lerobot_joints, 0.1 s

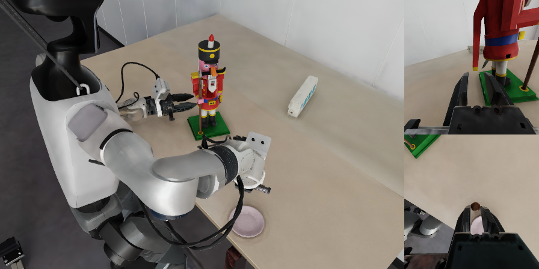R joints -36 -100 45 -12 77 37 25, 257 -243 62, 31 32 -90, 58 -81 -8, 18. L joints 4 10 -11 -16 6 1 -6, 320 88 66, 95 -32 0, -31 -93 -20, 27. Camera -66 -547 624, 40 61 -69, 83 -56 0
{"right_j1.pos": -36.0, "right_j2.pos": -99.7, "right_j3.pos": 45.0, "right_j4.pos": -11.5, "right_j5.pos": 76.6, "right_j6.pos": 36.6, "right_j7.pos": 25.1, "right_grip.pos": 22, "left_j1.pos": 3.5, "left_j2.pos": 10.2, "left_j3.pos": -11.4, "left_j4.pos": -16.3, "left_j5.pos": 6.1, "left_j6.pos": 1.4, "left_j7.pos": -6.4, "left_grip.pos": 34}

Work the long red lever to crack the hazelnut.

{"right_j1.pos": -39.3, "right_j2.pos": -96.0, "right_j3.pos": 43.1, "right_j4.pos": -11.5, "right_j5.pos": 75.7, "right_j6.pos": 35.8, "right_j7.pos": 26.7, "right_grip.pos": 6, "left_j1.pos": 3.5, "left_j2.pos": 10.2, "left_j3.pos": -11.4, "left_j4.pos": -16.3, "left_j5.pos": 6.1, "left_j6.pos": 1.4, "left_j7.pos": -6.4, "left_grip.pos": 36}
